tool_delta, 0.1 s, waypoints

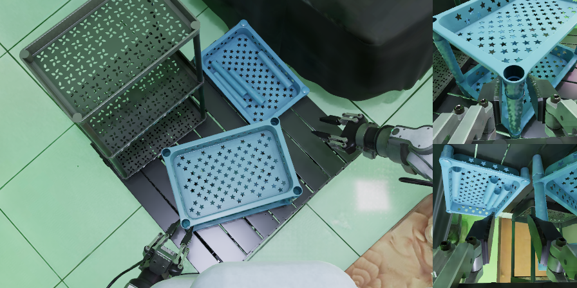R 243 1167 327, -63 68 37, -50 1 -87, 36. L -67 1142 94, 43 46 77, 87 0 -49, 24. Camera 1340, 0 97 24, 100 0 0

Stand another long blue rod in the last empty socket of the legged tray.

R500500500500500500501 L499499498500499500497
